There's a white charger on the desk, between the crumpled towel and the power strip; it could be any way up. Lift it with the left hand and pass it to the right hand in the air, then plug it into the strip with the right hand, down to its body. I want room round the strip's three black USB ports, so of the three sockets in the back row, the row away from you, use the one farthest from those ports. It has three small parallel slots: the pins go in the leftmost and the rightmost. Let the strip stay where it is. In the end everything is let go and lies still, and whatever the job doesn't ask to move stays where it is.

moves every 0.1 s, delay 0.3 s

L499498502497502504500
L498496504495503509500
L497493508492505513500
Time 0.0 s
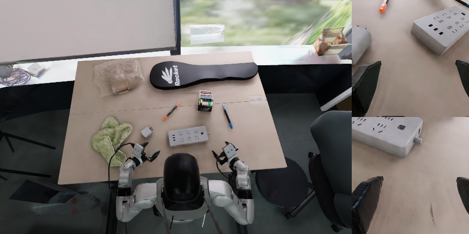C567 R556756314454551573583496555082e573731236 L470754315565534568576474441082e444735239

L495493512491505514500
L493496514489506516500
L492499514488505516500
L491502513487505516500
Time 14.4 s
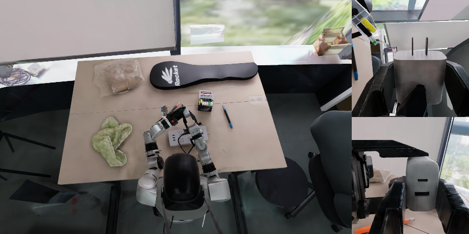C567 R512723350459475588591483538029e546747268 L513723354581482556485402490048e475736289

R500494499503499502490 L497500504
R500494499503499502490 L497500504
R500495499 L498501502
R500496499
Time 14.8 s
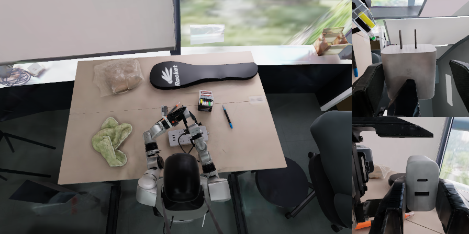C567 R512725351459478589591483538029e546747268 L514722353582482554485402490068e475735289

R500497500 L492503497
R500497500 L486504492
R502498501 L477505487
R504498502 L473505484
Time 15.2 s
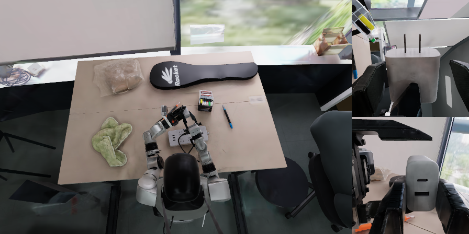C567 R512725350459476588591483538029e546747268 L513722353582482555485402490069e474736289

R507499502 L479504486502501502500
R510501502499500499490 L487502489503502504500
R511504500495496493490 L491504487504503506500
R510505498491493489490 L492507483504503506500
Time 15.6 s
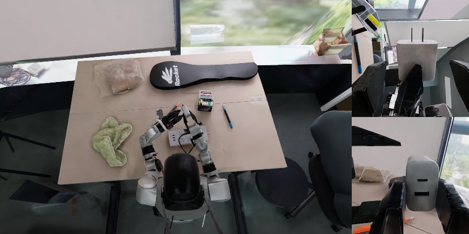C567 R513724351459475588591483538029e547747268 L506724349581482555485402490069e472738286

R509507496488491486490 L494508480504504507500
R508507495487490485490 L496507479504504507500
R509508494487490484490 L498507478505504507500
R509509494486490485490 L499507478505504507500
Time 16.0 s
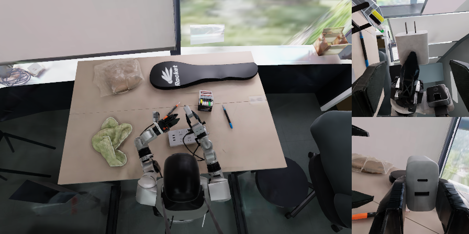C567 R516725350453482586587477543029e551746269 L503725345584484553490401487069e469739284

R509509494486490485490 L500508478505504507500
R509510494486491485490 L500508478504504507500e484507484
R509510494487491485490 L501508478504503507500e481506482
R510511494487491485490 L502506479504503507500
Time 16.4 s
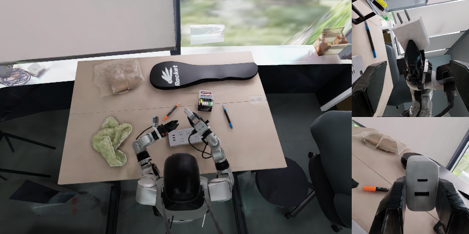C567 R518727348438508578572467560029e561741273 L502727337588489547498402482069e467742280

R510510494487491484490 L504503478504504506500
R509512494486491484490 L502505479504504506500
R510513494485492484490 L502506479503504506500
R510514494485492484490 L502505479503503506500e481500483
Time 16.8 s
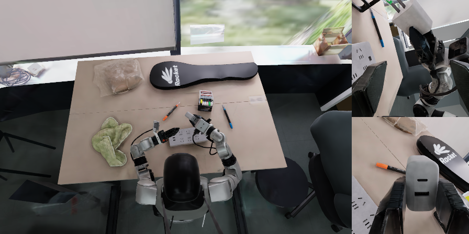C567 R521730345432531566555462574029e569735279 L503731330590495542506403476069e463744274

R511513494486492484490 L501506479504503506500e481499483
R511513495486492484490 L502505479504503506500
R511513495486492484490 L503505480504503505500
R511513496486493484490 L501508480504502506500
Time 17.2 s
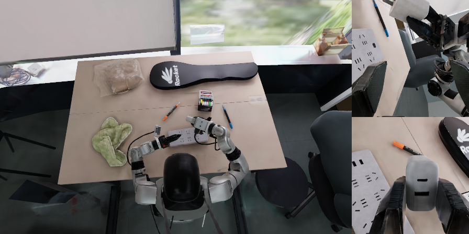C567 R522733341433554550535464586029e574725285 L504733322593502538513405471069e458744269

R511513496487493484490 L501510480504502507500e489498485
R512512498488493483490 L501511481504502508500e487497485
R513511499488493483490 L502511482504502508500
R513511499488493482490 L502510482504502507500
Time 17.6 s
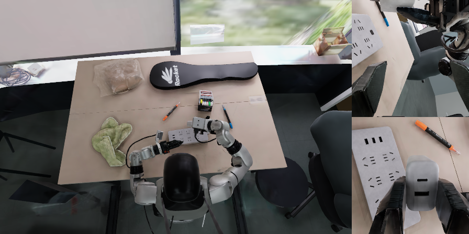C567 R524737338440574531515473595029e574717291 L506734315594505533518408465069e455744265

R512511500488493482490 L501512482504502508500
R511511500489493483490 L501512482504502508500
R510511501489493484490e487480514 L501513482504502508500e491497485
R510509502490494484490e486479513 L501513482503502507500e490496485
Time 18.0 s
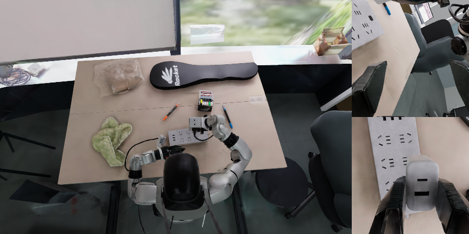C567 R526740336455588511497486599029e572709297 L508737308595512529523412459069e452744260

R507506502493497490490 L500510489502500505500
R506505502496501496490 L500508492502500504500
R504501504499503500490 L499509493502500505500
R502499505501503501490 L499510492501500505500
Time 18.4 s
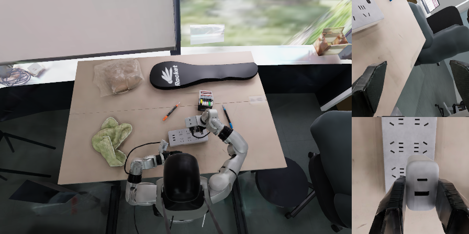C567 R528744335474596496483499598029e567703301 L509740301595518525528416454069e451743256

R502498505501503501490e501489500 L499510493501499505500
R502497505501503501490e502487500 L499510494501499504500
R502497504501503501490 L499510495501500504500e496497493
R502498505501503501490 L498511495501500505500e495497494
